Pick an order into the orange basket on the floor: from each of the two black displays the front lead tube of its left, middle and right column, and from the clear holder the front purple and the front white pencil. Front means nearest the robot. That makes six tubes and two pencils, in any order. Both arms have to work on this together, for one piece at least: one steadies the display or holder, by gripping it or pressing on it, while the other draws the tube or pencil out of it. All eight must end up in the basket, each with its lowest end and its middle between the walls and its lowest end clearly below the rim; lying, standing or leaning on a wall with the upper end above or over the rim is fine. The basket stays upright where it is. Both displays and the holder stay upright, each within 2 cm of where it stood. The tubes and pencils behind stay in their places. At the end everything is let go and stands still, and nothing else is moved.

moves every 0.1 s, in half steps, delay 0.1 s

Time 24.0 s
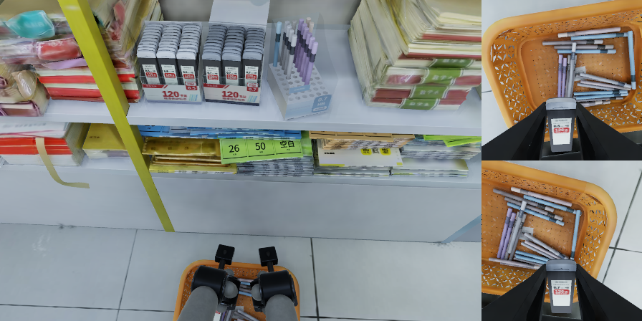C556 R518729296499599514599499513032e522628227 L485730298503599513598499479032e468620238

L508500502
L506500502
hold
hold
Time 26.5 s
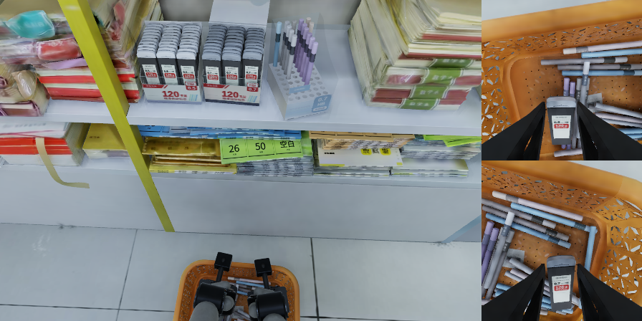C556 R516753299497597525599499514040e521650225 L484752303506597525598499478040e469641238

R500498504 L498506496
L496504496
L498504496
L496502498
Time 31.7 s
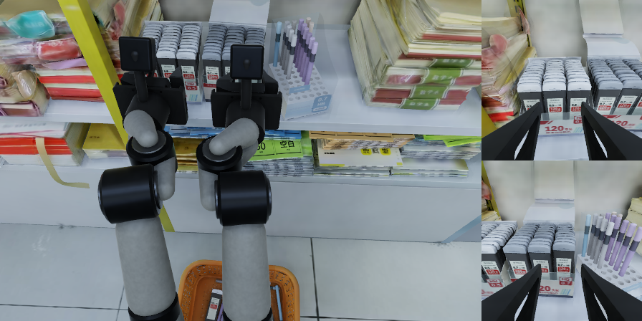C556 R502593358506510599600500494045e507631241 L468593360509512599600500491045e470633244

R499488514 L501490514e488494511
R497492514 L497486514504498502500
R501496512502504498500 L496492510
R502496506 L500498506
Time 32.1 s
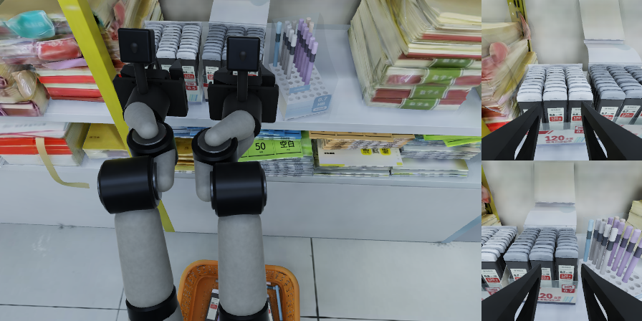C556 R501591360507509599600500493045e506629242 L468591363508511599600500492045e469632246

R504500504 L498498502
R504500504 L498496502
R504500504
R504500504
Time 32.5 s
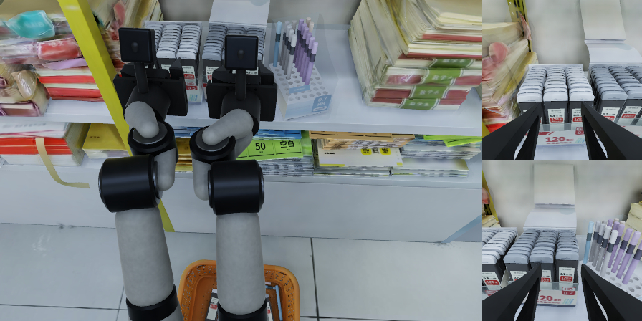C556 R501591360508508599600499492045e505629242 L467591363508511599600500492045e469632246

hold
hold
hold
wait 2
R507488526500502500462 L497488520500496500462
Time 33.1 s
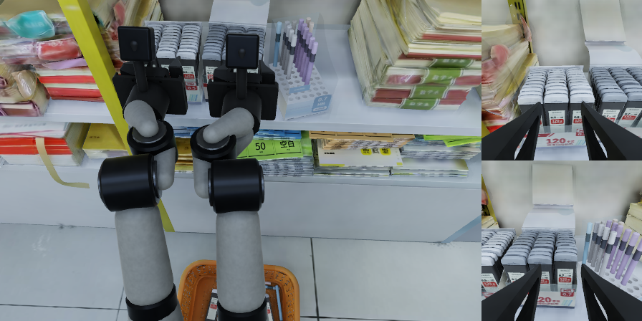C556 R502591361508508599600499492045e505628243 L467591363508510599600500492045e469631246

R516474549500506500462 L492474538500494500462
R508472536500504502477 L495472526502494500477
R493476526 L503478524
R496490534502498500507 L502498536500500500507e489476519
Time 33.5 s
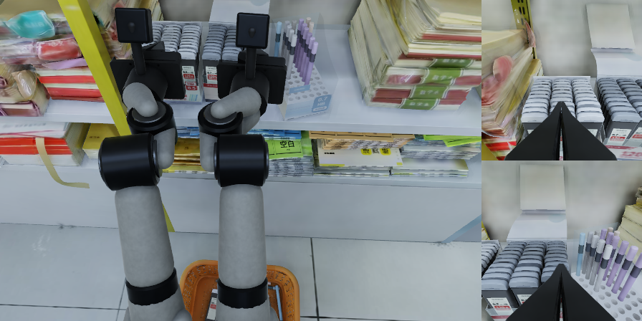C556 R505588368512509599599499488001e504621247 L466587369505510599600500495002e470626250

R503510526500500500505 L499516524e482490511
R496516506e518508503 L496512506
R492522500e518518499 L494520498
R498534500 L496528498
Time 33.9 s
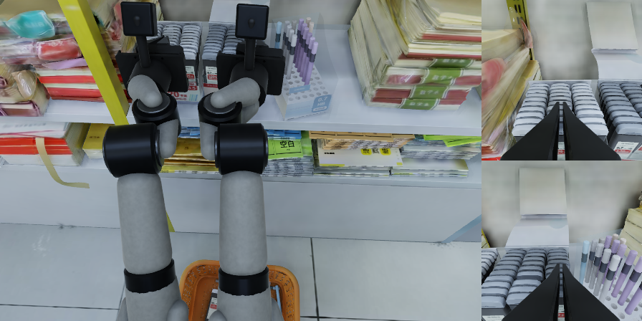C556 R505589372512508599599500488003e505618249 L467589373506510599600500494004e469623251

R502526500 L496528498
R500522498 L496524498
R504520500 L496522498
R502520500 L496522500
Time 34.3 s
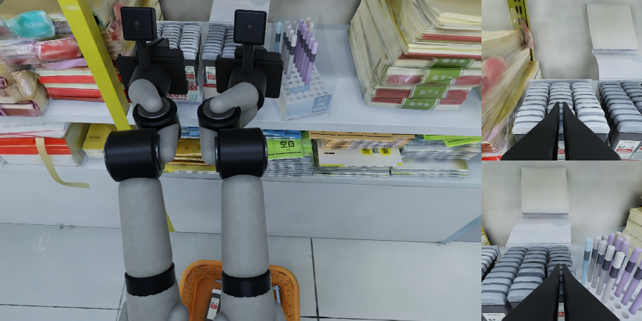C556 R505589372512506599599500488003e506620248 L466589373506508600600500494004e469625250

R502522492 L496522492
R501520484 L497522486
R503524480 L495524482e484524491
R505522480 L495522482e484522491
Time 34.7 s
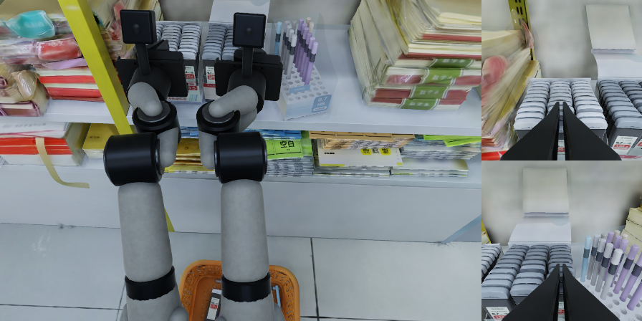C556 R505589370512506599599500488003e506621247 L466589371506508600600499494004e468626250

R503522480 L493522482
R505522480 L495522482
R505504488 L495504488
R504486496 L496486494
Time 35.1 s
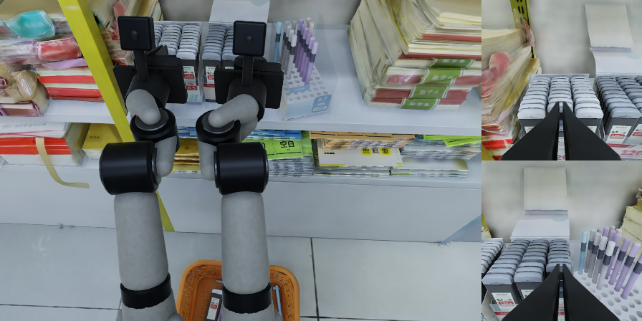C556 R505590366512507599599500488003e507624246 L466590368506508600600499494004e467629249

R498484494498498500540 L498486494498498500540
R498488492500498500540 L502490492500498500540
R495506486500500500530 L497510482500498500530
R493518482500500500510 L495522476498498500510
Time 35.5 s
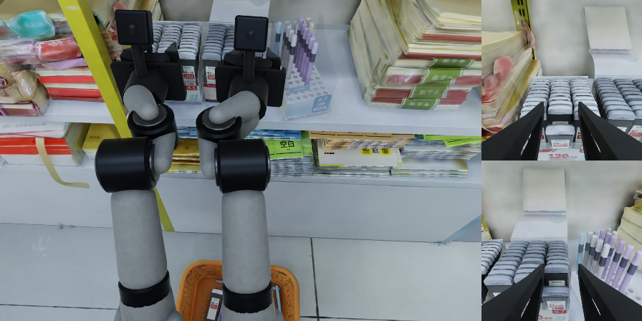C556 R505588365512508599599499488041e507624246 L466587367505509599600499495042e466628249

R493520484 L497526482
R502528492 L496528492
R500526496 L498524496
R496522498 L498522496
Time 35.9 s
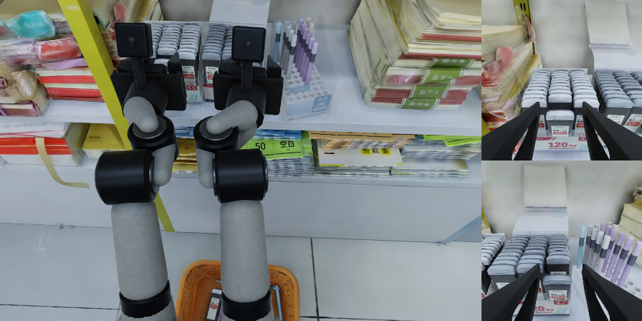C556 R504591363512508599599499488047e507627244 L466591364505510599600499495047e466631247

R498520498 L496520496
R496520498 L496518496
R496522498e492512490 L498518498
R498518498e490510490 L498516498
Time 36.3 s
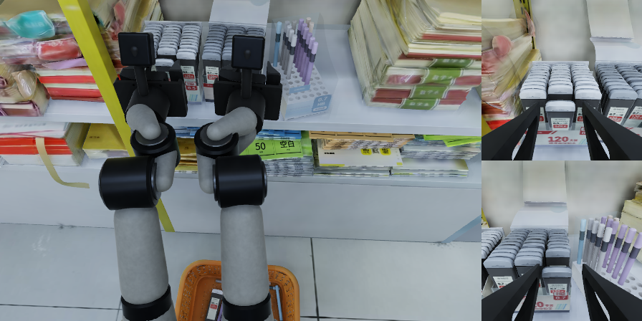C556 R505594363513508599599499487047e507628243 L466594364505510599600499495047e466633246

R492512498 L498512498
R490504498 L498508498
R490500498 L498506498
R494500498 L498504498
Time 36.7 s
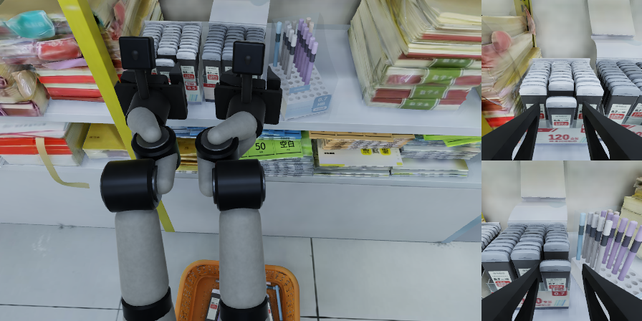C556 R505596363513508599599499487047e506629242 L466595364505510599600499495047e466633245

R494502498 L498504498
R494504500 L498504498
R496502500
hold
